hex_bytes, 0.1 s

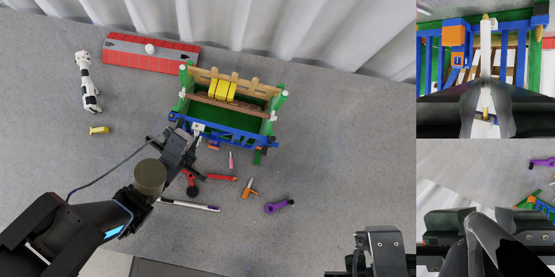R 289 511 -75, 24 76 61, -93 35 -7, 30. L -30 665 144, 54 39 74, -82 4 58, 12. Camera 768, 1 98 21, 100 -1 0

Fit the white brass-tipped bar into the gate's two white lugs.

800800800800800800A527E48027FF7FA7EC80AFFF
